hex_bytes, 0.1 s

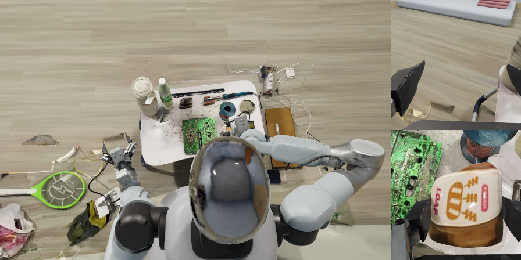R 144 1190 415, -16 87 46, 95 0 33, 69. L -348 1075 344, -42 26 87, 90 0 43, 92. Camera 1513, -1 94 33, 100 1 0

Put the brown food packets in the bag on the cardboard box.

7F4802808800800800AEA800800800800800800000
